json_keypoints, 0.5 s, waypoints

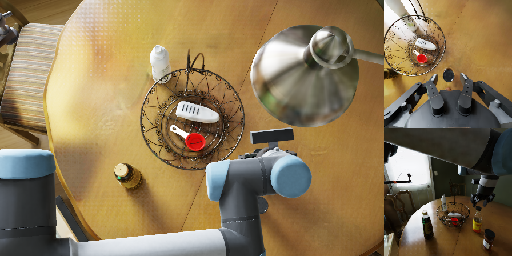R 496 -464 221, 27 15 -95, 49 -87 0, 61. Camera 255 -371 1282, 22 9 -97, 39 -92 0
{"arm": {"points": [463.6, -482.6, 334.7, 476.4, -429.3, 220.6, 515.9, -499.6, 220.7]}}

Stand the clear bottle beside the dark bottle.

{"arm": {"points": [466.2, -480.7, 310.8, 488.5, -444.2, 196.8, 508.4, -479.6, 196.6]}}
